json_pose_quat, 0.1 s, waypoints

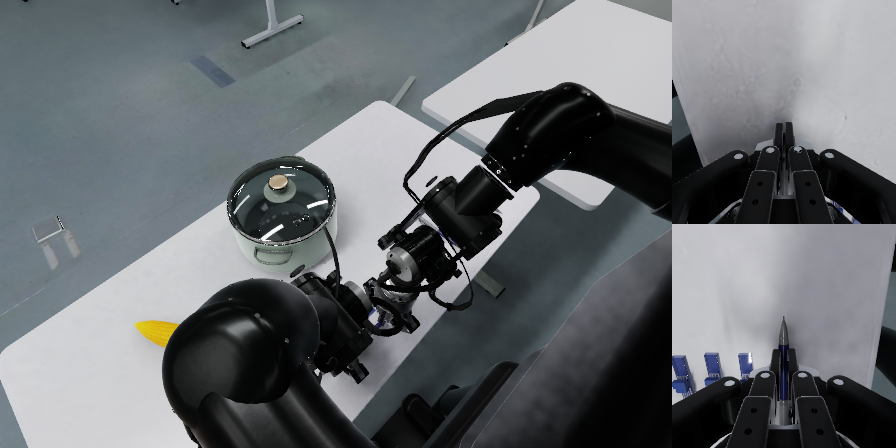R 287 -14 16, 0 6 -100, -100 -1 0, 9. L 285 112 18, -1 0 -100, 100 1 -1, 5. Camera 166 219 725, 43 -36 -83, -64 -77 0
{"right": {"position": [0.287, -0.014, 0.016], "rotation": [0.021, -0.711, 0.702, 0.023], "gripper": 0.009}, "left": {"position": [0.285, 0.112, 0.018], "rotation": [0.003, -0.702, -0.712, 0.001], "gripper": 0.005}}

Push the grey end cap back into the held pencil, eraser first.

{"right": {"position": [0.288, -0.014, 0.017], "gripper": 0.000}, "left": {"position": [0.285, 0.104, 0.018], "rotation": [0.001, -0.699, -0.715, -0.001], "gripper": 0.000}}
